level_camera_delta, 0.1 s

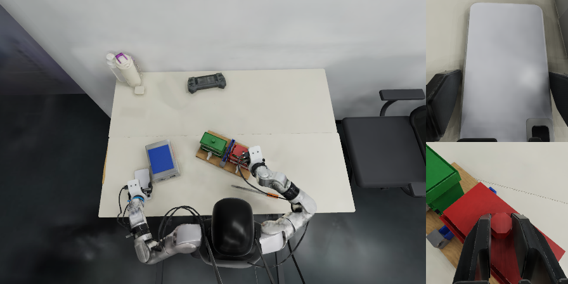R 140 956 300, -27 58 77, 94 0 33, 16. L -342 1090 183, -12 72 69, 98 -3 21, 73. Camera 1104, 0 94 34, 100 1 0

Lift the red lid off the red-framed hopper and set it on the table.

R524474495500499501484 L495500498499499502507
